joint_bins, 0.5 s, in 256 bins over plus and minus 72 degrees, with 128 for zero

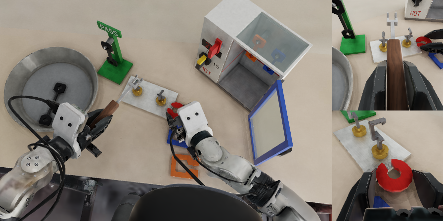R joints -39 -27 55 -8 50 25 -27, 315 52 22, 67 57 -48, 65 -76 1, 44. L joints 34 65 29 -42 -64 25 -9, 244 200 111, 81 -40 -42, -44 -90 0, 18. Camera 72 32 681, 34 7 -94, 19 -98 0

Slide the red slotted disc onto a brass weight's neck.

128 128 128 128 129 129 128 0 128 128 128 128 128 128 128 0
